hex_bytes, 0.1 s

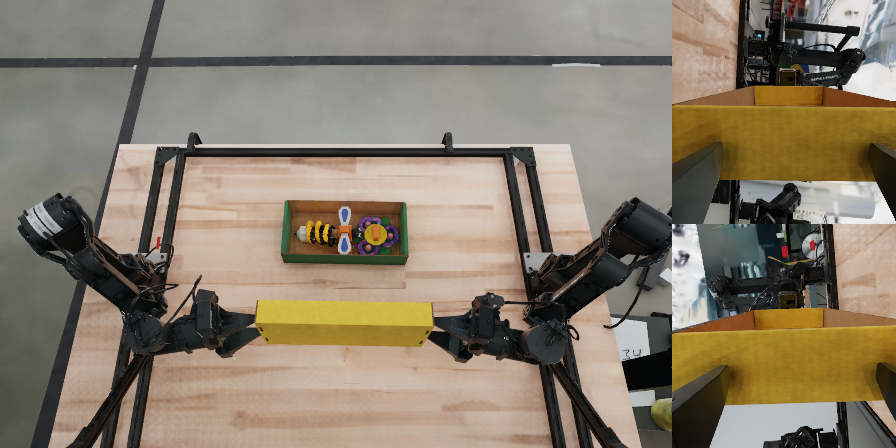R 173 870 171, -98 1 20, -1 100 -10, 80. L -166 870 178, 99 2 15, 0 -99 10, 79. Camera 1047, -1 91 41, 100 1 0

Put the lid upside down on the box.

8537F880C7EF84486000084580E81581483E7A0001
